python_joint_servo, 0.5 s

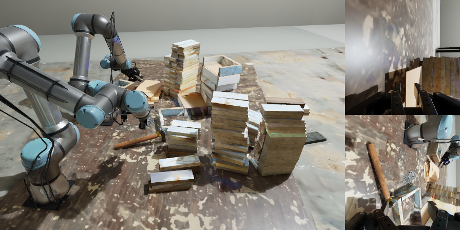R joints 85 -101 126 -100 -42 -19, 351 -3 224, -10 76 -64, -8 64 77, 77. L joints 179 -57 113 -135 -152 -167, 113 831 57, 88 -11 -46, 46 -5 89, 30. Camera 613 -978 819, -12 85 -51, 99 14 0
right.servo_j([1.490, -1.767, 2.198, -1.747, -0.732, -0.331])
right.gripper.move(0.077)
left.servo_j([3.125, -0.994, 1.966, -2.352, -2.653, -2.922])
left.gripper.move(0.030)

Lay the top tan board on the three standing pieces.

right.gripper.move(0.076)
left.servo_j([3.118, -0.968, 1.970, -2.392, -2.656, -2.938])
